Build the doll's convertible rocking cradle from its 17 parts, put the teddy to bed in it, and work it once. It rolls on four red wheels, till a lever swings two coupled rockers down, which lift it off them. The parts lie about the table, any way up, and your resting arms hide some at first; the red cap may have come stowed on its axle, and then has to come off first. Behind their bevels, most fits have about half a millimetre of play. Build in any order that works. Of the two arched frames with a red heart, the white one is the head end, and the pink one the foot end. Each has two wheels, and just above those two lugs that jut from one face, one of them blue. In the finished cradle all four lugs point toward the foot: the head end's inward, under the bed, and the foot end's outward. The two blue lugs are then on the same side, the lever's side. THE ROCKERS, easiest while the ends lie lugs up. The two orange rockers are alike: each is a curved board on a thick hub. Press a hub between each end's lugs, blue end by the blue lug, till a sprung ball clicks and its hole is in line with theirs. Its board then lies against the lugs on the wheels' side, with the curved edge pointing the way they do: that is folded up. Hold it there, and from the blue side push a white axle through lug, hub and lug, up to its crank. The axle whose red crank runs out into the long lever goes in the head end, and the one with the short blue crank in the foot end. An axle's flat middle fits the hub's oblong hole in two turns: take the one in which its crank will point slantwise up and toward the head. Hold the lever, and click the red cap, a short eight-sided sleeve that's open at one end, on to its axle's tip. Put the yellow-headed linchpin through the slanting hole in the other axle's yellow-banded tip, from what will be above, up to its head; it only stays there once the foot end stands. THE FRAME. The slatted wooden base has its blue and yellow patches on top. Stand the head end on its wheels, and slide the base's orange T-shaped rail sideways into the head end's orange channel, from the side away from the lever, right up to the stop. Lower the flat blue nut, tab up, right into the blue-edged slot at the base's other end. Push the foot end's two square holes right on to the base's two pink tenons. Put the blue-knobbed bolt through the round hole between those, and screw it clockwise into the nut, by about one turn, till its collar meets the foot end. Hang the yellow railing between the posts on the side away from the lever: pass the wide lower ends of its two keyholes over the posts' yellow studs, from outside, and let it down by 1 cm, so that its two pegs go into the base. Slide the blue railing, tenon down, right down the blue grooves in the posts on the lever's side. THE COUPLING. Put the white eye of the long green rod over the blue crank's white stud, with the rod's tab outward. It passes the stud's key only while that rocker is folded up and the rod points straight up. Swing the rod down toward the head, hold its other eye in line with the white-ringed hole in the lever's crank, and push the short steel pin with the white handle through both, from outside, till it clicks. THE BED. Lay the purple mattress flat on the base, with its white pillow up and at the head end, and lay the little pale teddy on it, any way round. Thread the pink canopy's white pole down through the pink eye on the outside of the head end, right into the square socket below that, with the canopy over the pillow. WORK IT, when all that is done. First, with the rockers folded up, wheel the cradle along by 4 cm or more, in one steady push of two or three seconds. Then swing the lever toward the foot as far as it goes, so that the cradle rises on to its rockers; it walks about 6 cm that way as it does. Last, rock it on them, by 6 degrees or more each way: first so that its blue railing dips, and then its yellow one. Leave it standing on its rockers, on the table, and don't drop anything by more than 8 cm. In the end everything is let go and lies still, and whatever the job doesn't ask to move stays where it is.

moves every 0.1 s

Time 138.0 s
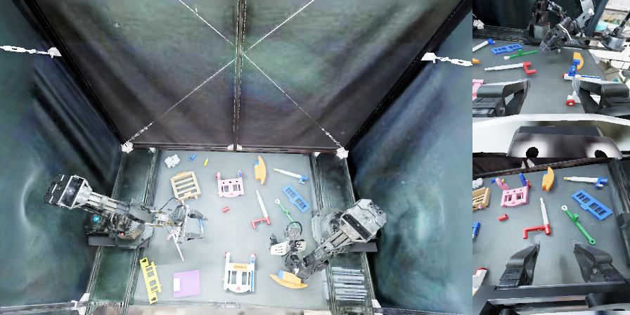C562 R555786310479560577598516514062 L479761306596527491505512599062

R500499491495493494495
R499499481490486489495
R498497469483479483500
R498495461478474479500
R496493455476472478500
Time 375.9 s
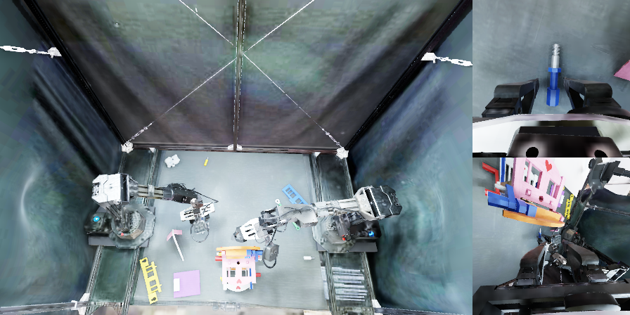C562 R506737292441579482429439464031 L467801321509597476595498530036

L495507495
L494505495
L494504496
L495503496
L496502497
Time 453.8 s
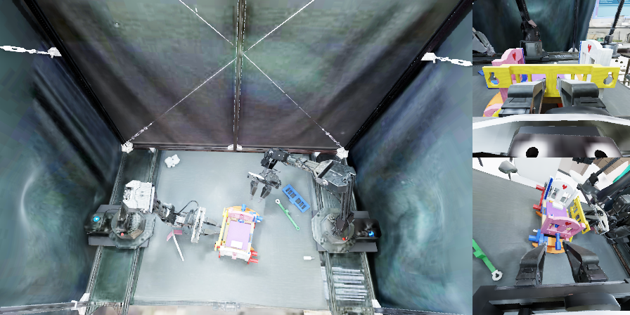C562 R528773338466547419409462516031 L494777308598500481519501598015

L507499499
L508499499
L508499499
L508499499
L508499499
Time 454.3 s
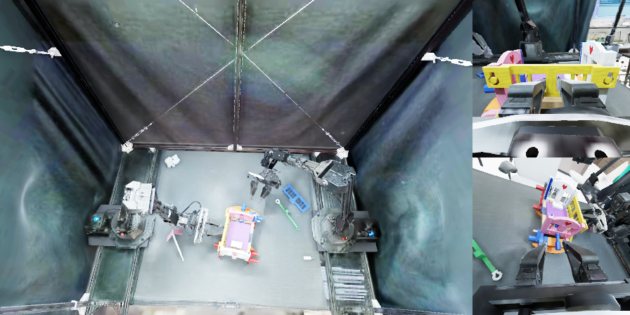C562 R528773338466547419409462516031 L497776307598500482518500598015

L506500499
L503500499
hold
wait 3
L501502500
L501504499
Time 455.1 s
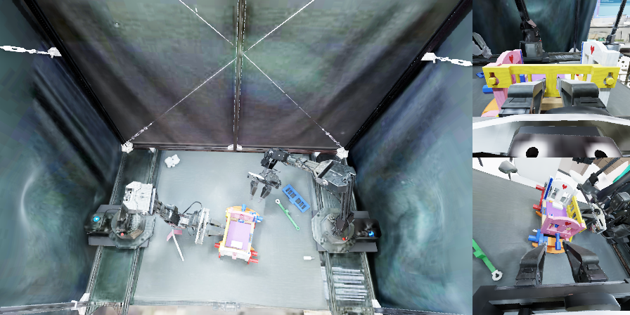C562 R528773338466547419409462516031 L498777307598500482518500598015

L501505499
L501506499
L501506500
L500509500
L499508500
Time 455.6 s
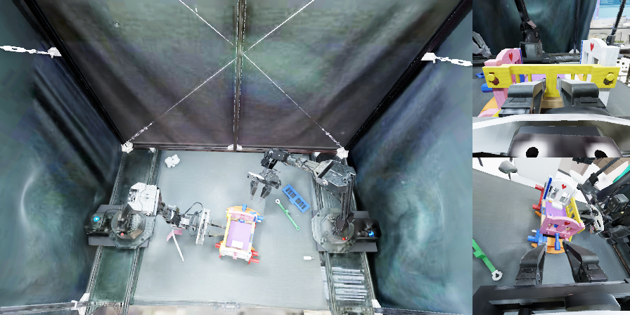C562 R528773338466547419409462516031 L499778307598498482518500598015

L498507500
L498506500
L498506500
L498506500
L498506500
L498506500
L499506500
L498506500
L498505500
L499504500
L498505500
L498505500
L499505500
L499505500
L498505500
L499505500
L498505500
L498505500
L498505500
L498506500
L499505500
L498506500
L498505500
R495507501501501500500 L499504500
R491514502 L499505500
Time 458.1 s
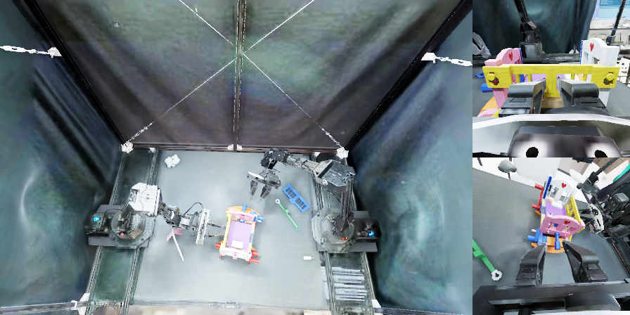C562 R527775338466548419409462517031 L499778306598498482518500598015

R485522502503502500500 L498505500
R480526503504501500500 L498505500
R479525502504501500500 L498505500
R481522501504501500500 L499505500
R485515501503501501500 L498505500
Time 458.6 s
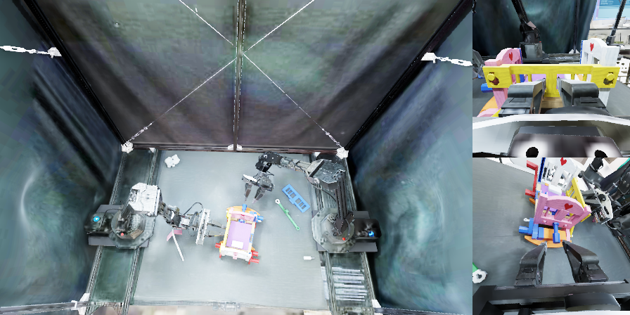C562 R521784340464551422409463518031 L499778306598498482518500598015

R489510501 L498505500
R493505500 L498505500
R495501500 L498505500
R495499499 L499505500
R496499499 L498505500
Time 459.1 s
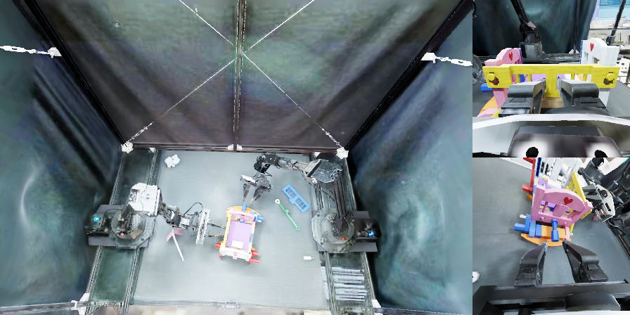C562 R519787340463552423409463518031 L499778306598498482518500598015

R497499499 L498505500
L498505500
L498505500
L498505501
L498505500
L499505500
L499505500
L499504501
L499504501
R498502497 L499505500
R497504494 L499504500
R495507490 L499505501
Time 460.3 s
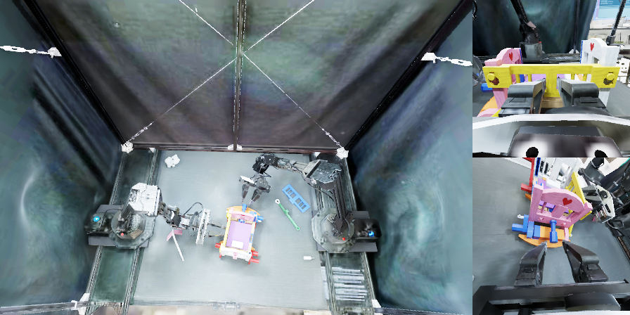C562 R518787339463552423409462517031 L499778306598498482518500598015

R495508488 L499505501
R497508490 L499505501
R500507491 L498505500
R502506495 L499505500
R503504496 L499504501
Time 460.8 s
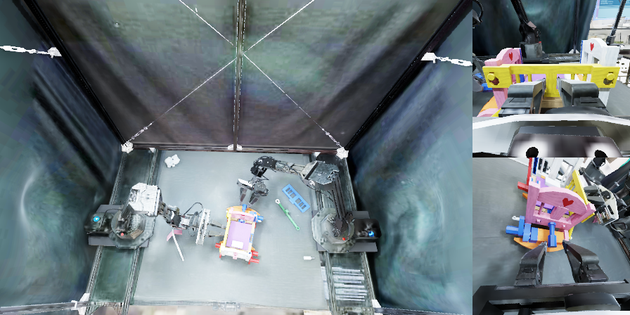C562 R515789336463553423410461517031 L499778306598498482518500598015

R504503497 L499505501
R503503498 L499505501
R503503498 L499505500
R503502498 L499505500
R503502498 L499505501
R502501499 L499505501
L499505501
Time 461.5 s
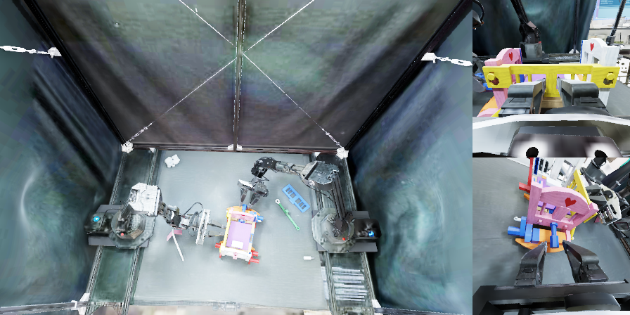C562 R516790335463552423409462517031 L499778306598498482518500598015

L499505500
L498505500
L499505501
L499504501
R500500500500500500481 L499505501
R500500500500500500481 L499505500
R500500500500500500489 L499505501
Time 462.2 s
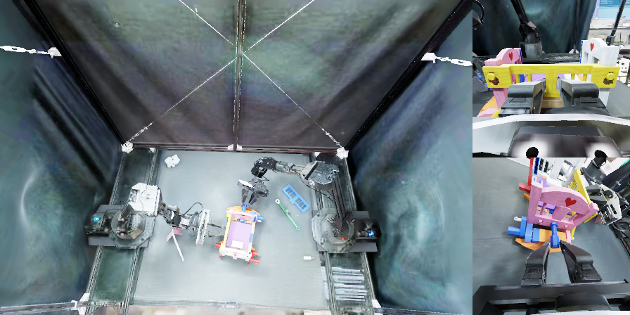C562 R516790335463552423409462517019 L499778306598498482518500598015

R500500500500500500494 L499505501
R500500500500500500494 L499505501
R500500500500500500494 L499505501
R501500500499500490504 L499505501
R501500499497499480500 L499505501
R500499499496499475500 L499505501
R501500500495498474500 L499505500
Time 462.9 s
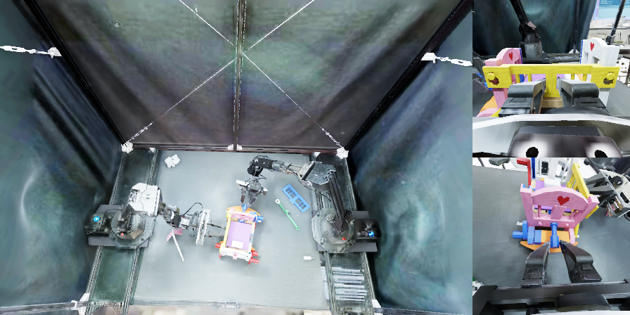C562 R517790335473555421404481520019 L499778306598498482518500598015

R500500500495498473500 L499504500
R500500500496498473500 L499504501
R500500500496498474500 L499504501
R500499500496498473500 L499504501
R500499500496499473500 L499504501
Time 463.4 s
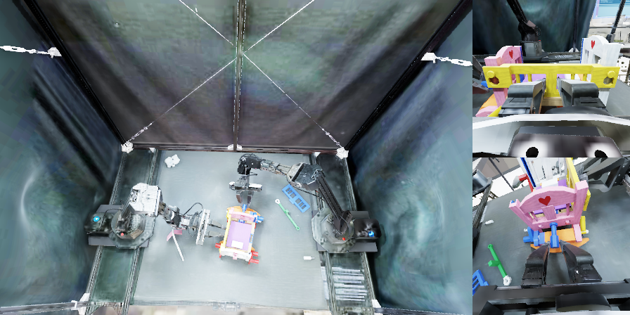C562 R517790335497555416404523518019 L499779306598499482518500598015

R500499500496499473500 L499502501
R500499500496499472500 L499502501
R500499500495499472490 L499502501
R499499500497499483490
R499499500499499492490
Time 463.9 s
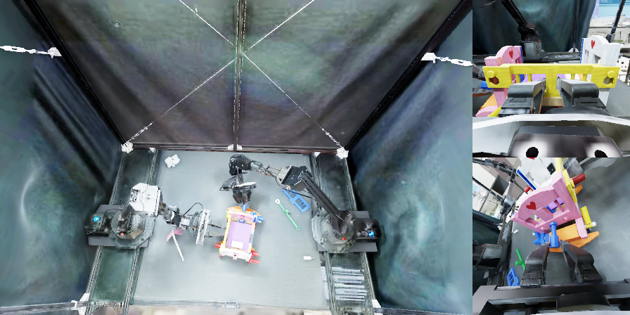C562 R518790335519544412421560514020 L499779306598499481519500598015

R498499501 L499502501
R498498501 L499502501
R498499500501500500504
R497499500
R497499500501500500490
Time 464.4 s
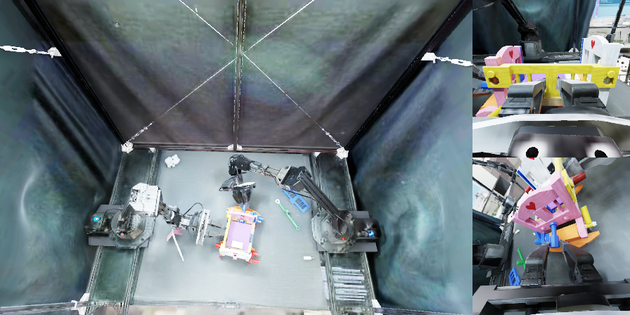C562 R518790335520544412422562513020 L499779306598499481519500598015

R498499501
R498499501501501501504
R498499500
R498499500501500501490
R498499500
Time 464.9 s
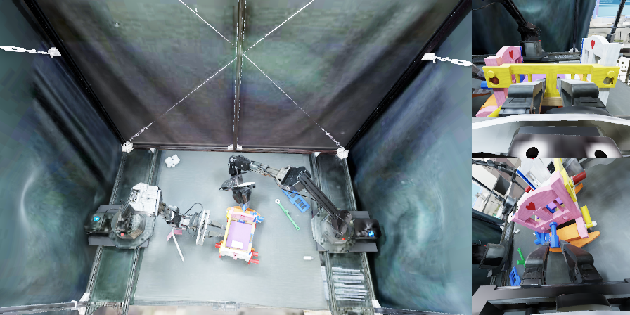C562 R518790335520544413423562513020 L499779306598499482518500598015

R499499500500500501504
hold
R499499500500500501490
hold
R499498500500500501514
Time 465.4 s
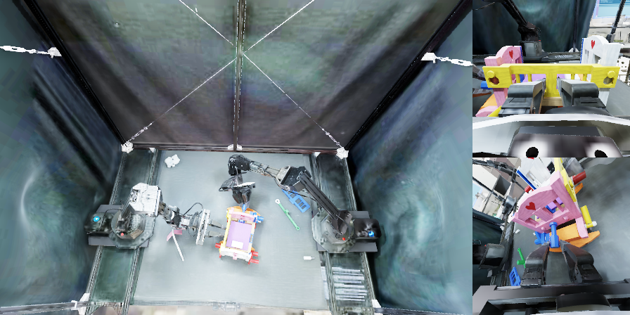C562 R518790335520544413423562513020 L499779306598499482518500598015

R499498500500500501512
R499499500500500501508
R502498500
R502498500
R502498501
R500495508
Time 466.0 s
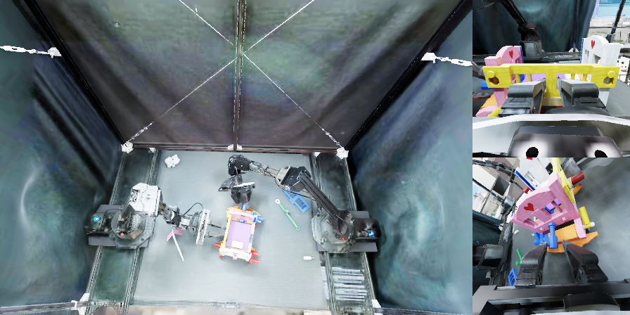C562 R517790335519545413422561514030 L499779306598499482518500598015

R498491515
R497491518
R498496520
R500500515
R501504508
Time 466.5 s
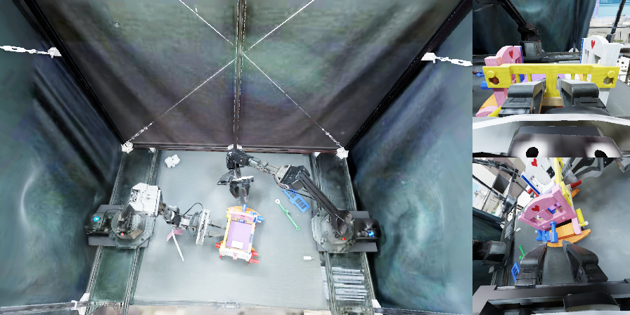C562 R516785340520546413421560514030 L499779306598499482518500598015

R502506504
R502506502
R502506502
R502506502
R502505502
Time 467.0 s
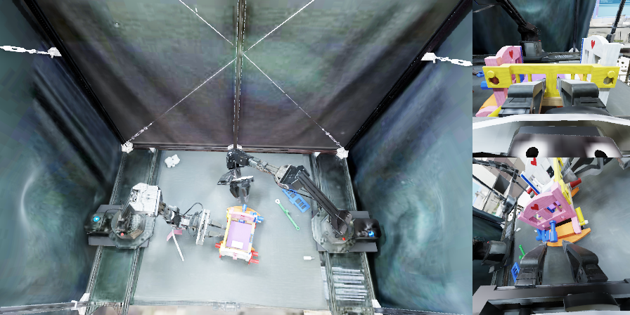C562 R516786341520545413421560514030 L499779306598499482518500598015

R501503502
R501501501
hold
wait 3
R501501498502500511500
R502501497505501523500
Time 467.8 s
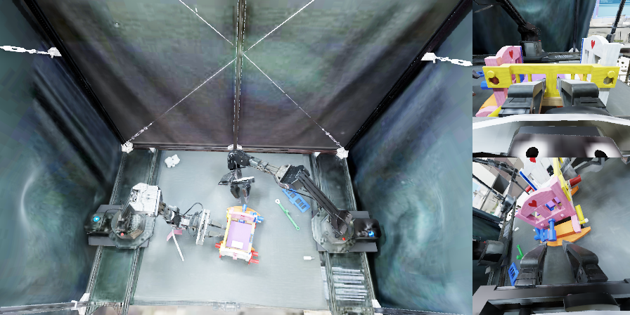C562 R516788340518545413420559513030 L499779306598499482518500598015

R504496498509501538500
R505492499511502547500
R505494498511502551500
R504496498511503551500
R501499494509503544500
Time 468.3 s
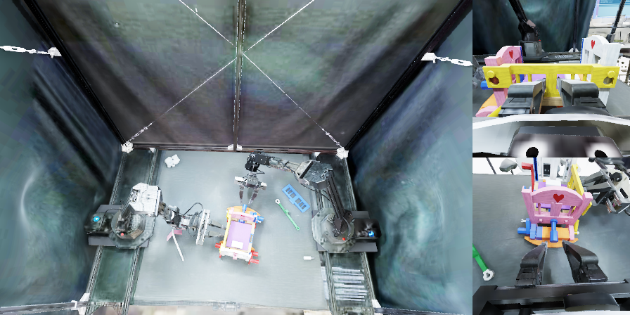C562 R518788339477556420403483516030 L499779306598499482518500598015

R499503490508503536500
R497505488504502520500
R496504488502502508500
R497502490
R498501491
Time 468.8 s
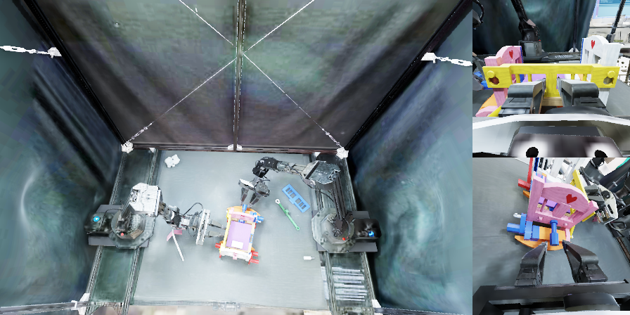C562 R516790336461552424411459518030 L499779306598499482518500598015

R500499493
R501498495
R501498495
R501498495
R501498495
R500498496
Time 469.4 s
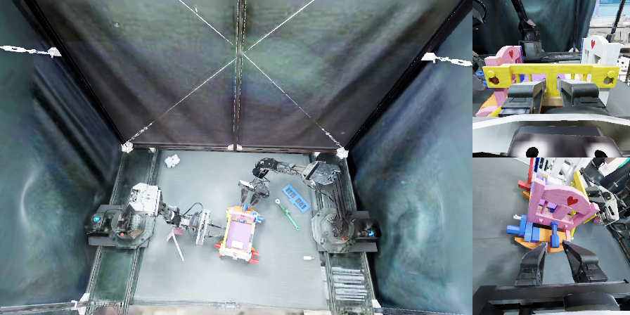C562 R516790335461552424411458517030 L499779306598499482518500598015

R500499498
hold
hold
hold
R500500500500500500482
R500500500500500500482
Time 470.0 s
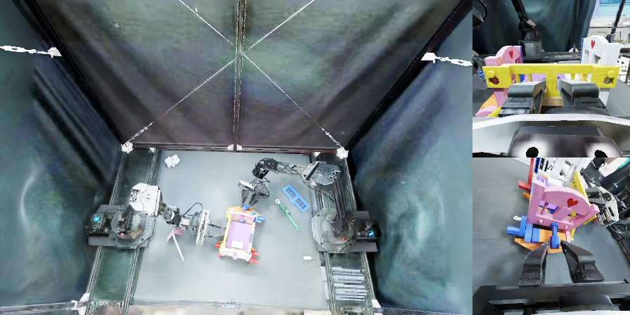C562 R516790335461552424411458517021 L499779306598499482518500598015

R500500500500500500489
R500500500500500500494
R500500500500500500494
R500500500500500500494
R500499500499500499504
hold
R500499500499500495500
R500498500498500491500
R500498500497499485500
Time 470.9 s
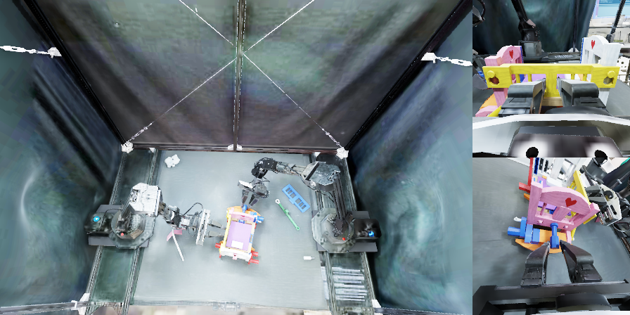C562 R517790334465554424408465518019 L499779306598499481519500598015

R500499500496499480500
R500500500495500478500
R500501500495500478500
R500500501496500486490
R499500501498499493490
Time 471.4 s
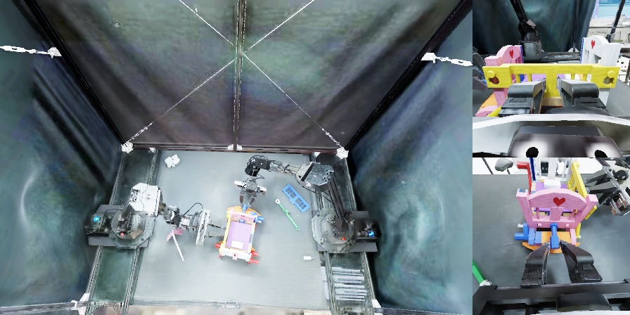C562 R517789334479557421402491519020 L499779306598499481519500598015

R499501501499500497504
hold
R499501500499500499490
hold
R499501500499500499504
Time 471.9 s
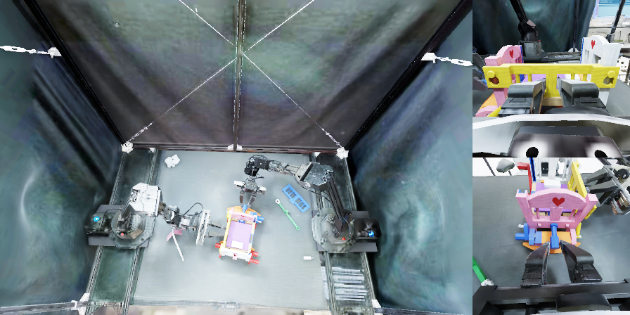C562 R517789334481557420402493519020 L499779306598499481519500598015

hold
R499501500500500500490
hold
R499501500500500500504
R499500500502501508490
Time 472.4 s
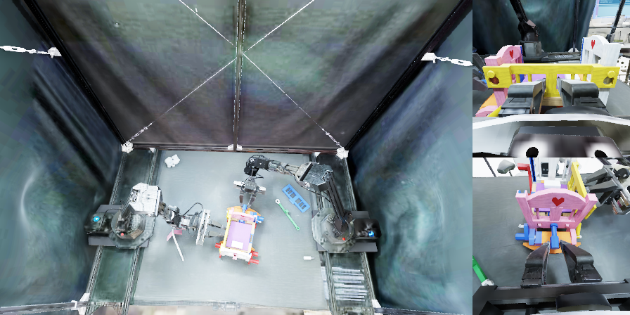C562 R517789334481557420402493518020 L499779306598499481519500598015

R499500500504501516480
R499499500505501520481
R499499501505501521481
R499499501504501514490
R500499501502501507490
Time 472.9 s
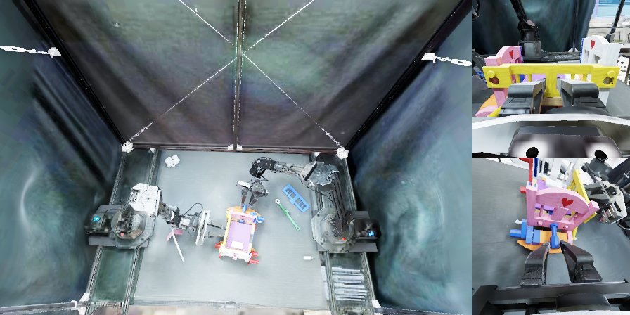C562 R517790334468554422406470518020 L499779306598499481519500598015

R500499500500501496490
R501499500499501488490
R501499500498500483490
R501500500497499482490
R501500501497499482490
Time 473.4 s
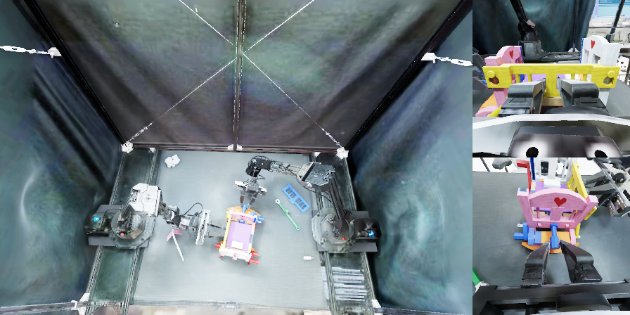C562 R517789334479557421402490519020 L499779306598499481519500598015

R501499501497500481490
R500499501498500488490
R500500500499500495490
hold
hold
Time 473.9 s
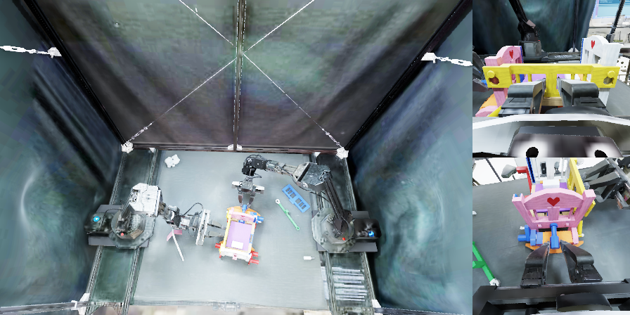C562 R517789334486558419402503519020 L499779306598499481519500598015

hold
R500499501500500500514
R500499501500500500511
R500500501500500500509
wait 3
R502493510
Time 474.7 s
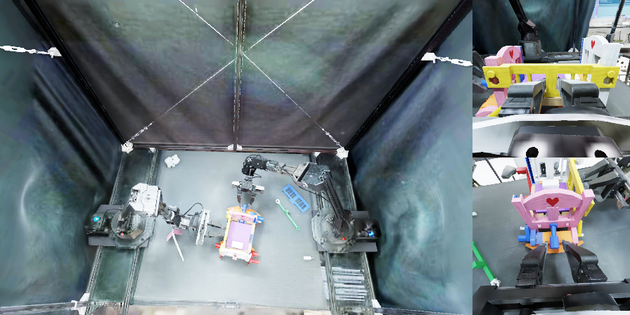C562 R517789334486558419402504519030 L499779306598499481519500598015

R504485520500500500500
R514485525502511486500
R522487527504522473500
R529488522506531463500
R535490515508536459500
